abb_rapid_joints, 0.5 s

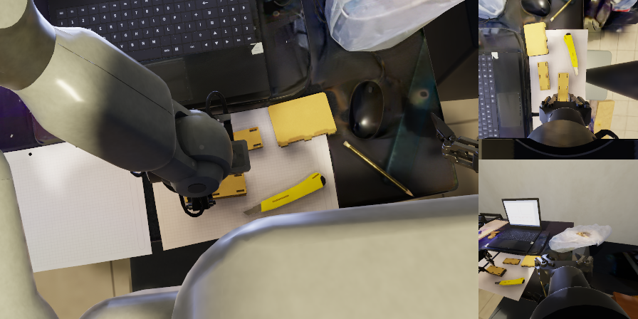R joints 44 -62 -107 138 42 -20 -18, 294 -328 191, 78 24 -59, 27 -96 -3, 89. L joints 139 85 -62 -118 -105 32 -21, 235 62 35, -1 -1 -100, -100 -6 1, 35. Camera 103 13 1071, 16 -2 -99, -11 -99 0
T_ROB_R: MoveAbsJ [44.0,-61.6,-106.8,137.6,41.6,-20.3,-18.0], vmax, fine, tool0;
T_ROB_R: g_MoveTo 89.4;
T_ROB_L: MoveAbsJ [139.3,85.2,-61.8,-117.7,-104.7,32.0,-20.9], vmax, fine, tool0;
T_ROB_L: g_MoveTo 34.8;

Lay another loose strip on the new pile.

T_ROB_L: MoveAbsJ [138.8,85.2,-62.0,-117.8,-104.9,32.1,-20.6], vmax, fine, tool0;
T_ROB_L: g_MoveTo 50.0;
